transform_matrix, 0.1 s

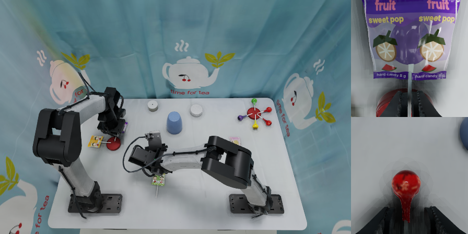R 227 87 20, 66 11 -75, 18 -98 1, 25. L 291 272 28, -9 2 -100, -18 -98 0, 3. Camera -106 -8 874, 50 1 -87, 0 -100 -1
right matrix: 0.735 0.176 0.655 0.227 0.141 -0.984 0.106 0.087 0.664 0.014 -0.748 0.020; gripper: 0.025
left matrix: 0.979 -0.181 -0.088 0.291 -0.181 -0.983 0.016 0.272 -0.090 0.000 -0.996 0.028; gripper: 0.003

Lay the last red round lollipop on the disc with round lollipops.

right matrix: 0.738 0.180 0.651 0.225 0.148 -0.983 0.104 0.088 0.659 0.019 -0.752 0.015; gripper: 0.026
left matrix: 0.979 -0.182 -0.087 0.291 -0.181 -0.983 0.018 0.272 -0.089 -0.002 -0.996 0.028; gripper: 0.000
